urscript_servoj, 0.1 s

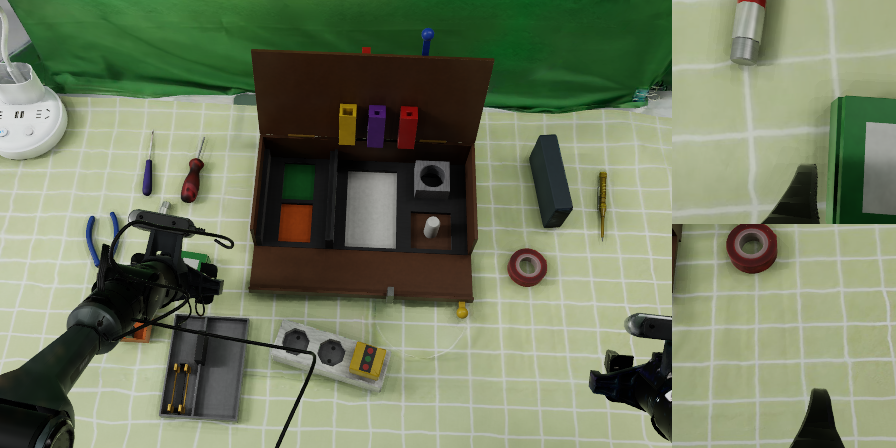R joints -16 55 -37 16 42 -24, 248 -329 176, 57 1 -82, 1 -100 -1, 47. L joints -9 97 -49 4 19 -5, 368 254 44, 43 -5 -90, -9 -100 1, 68. Camera 11 9 1027, 42 3 -91, 7 -100 0
servoj([-0.2754, 0.9638, -0.6505, 0.2711, 0.7408, -0.4128]) # right
rq_move(134) # right
servoj([-0.1636, 1.6972, -0.8527, 0.0627, 0.3328, -0.0828]) # left
rq_move(82) # left

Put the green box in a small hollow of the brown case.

servoj([-0.2744, 0.9734, -0.6510, 0.2691, 0.7397, -0.4093]) # right
rq_move(131) # right
servoj([-0.1662, 1.7521, -0.8369, 0.1047, 0.2703, -0.1228]) # left
